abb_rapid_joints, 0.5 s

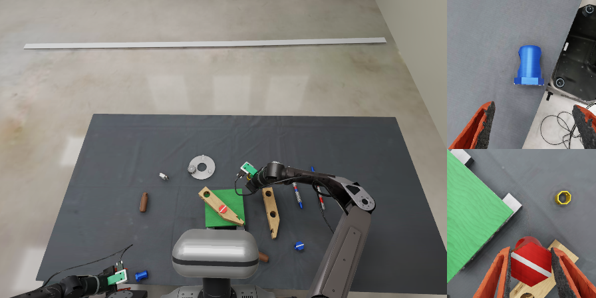R joints 37 143 -65 -16 -72 34, 463 -137 184, 23 25 -94, 72 -70 0, 32. L joints 24 73 -38 34 14 28, 107 386 73, 15 -45 -88, -95 -32 0, 63. Camera 52 -24 1212, 50 1 -87, -1 -100 -2
T_ROB_R: MoveAbsJ [37.2,143.0,-64.8,-16.1,-72.0,33.6], vmax, fine, tool0;
T_ROB_R: g_MoveTo 31.7;
T_ROB_L: MoveAbsJ [24.2,73.3,-38.3,34.0,14.2,28.0], vmax, fine, tool0;
T_ROB_L: g_MoveTo 63.2;

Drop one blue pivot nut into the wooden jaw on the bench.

T_ROB_R: MoveAbsJ [34.7,140.0,-64.8,-18.6,-71.2,33.9], vmax, fine, tool0;
T_ROB_R: g_MoveTo 0.0;
